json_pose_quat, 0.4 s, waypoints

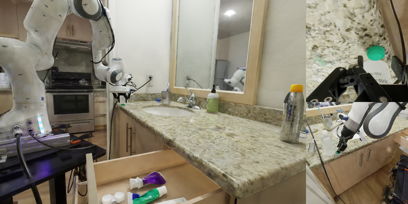R 591 62 32, 40 30 -87, -59 80 0, 50. Camera -207 -820 192, 80 59 -14, 60 -80 3
{"arm": {"position": [0.591, 0.062, 0.032], "rotation": [0.245, -0.302, 0.918, 0.081], "gripper": 0.050}}

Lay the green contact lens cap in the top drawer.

{"arm": {"position": [0.601, 0.069, 0.020], "rotation": [0.262, -0.310, 0.910, 0.087]}}
